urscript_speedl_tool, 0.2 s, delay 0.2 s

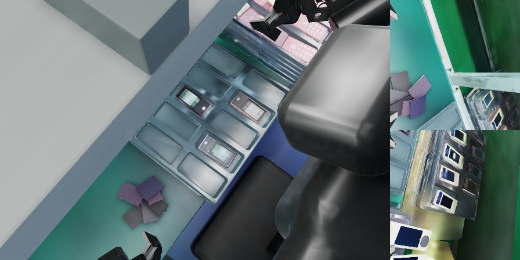R 159 720 565, -75 58 33, 39 -2 92, 107. L -159 741 -31, -44 68 59, 84 8 54, 104. Camera 944, 0 95 30, 100 0 0

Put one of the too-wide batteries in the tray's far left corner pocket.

speedl(in_tool([0.000, 0.000, 0.000, 0.00, 0.00, 0.00]), a=5) # right
rq_move(0) # right
speedl(in_tool([0.025, 0.067, 0.088, -0.21, -0.60, 0.78]), a=5) # left
rq_move(74) # left
